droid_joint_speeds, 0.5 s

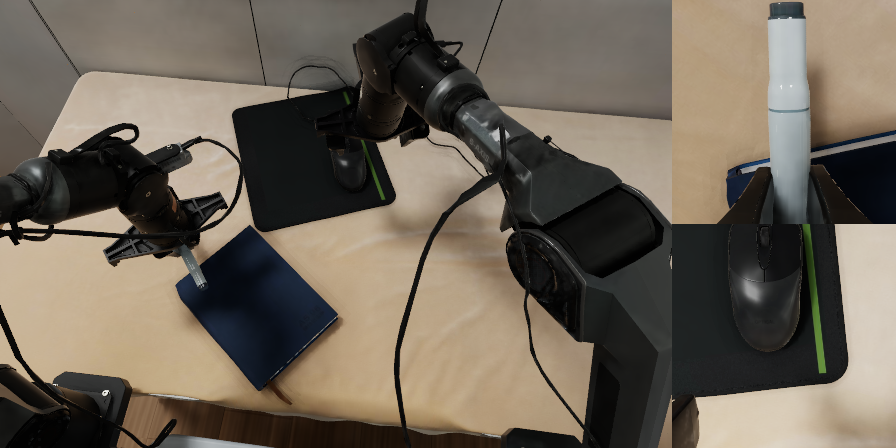R joints 36 124 -111 -8 68 23, 416 -38 150, 26 6 -97, 25 -97 1, 87. L joints -24 91 -44 9 43 -69, 249 224 80, 11 7 -99, 63 -78 1, 15. Camera -10 -34 691, 46 5 -88, 12 -99 0

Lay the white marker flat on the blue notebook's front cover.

[0.00, 0.00, 0.00, 0.00, 0.00, 0.00, 0.11, -0.54, 0.12, -0.09, 0.02, 0.04, -0.56, 0.97]
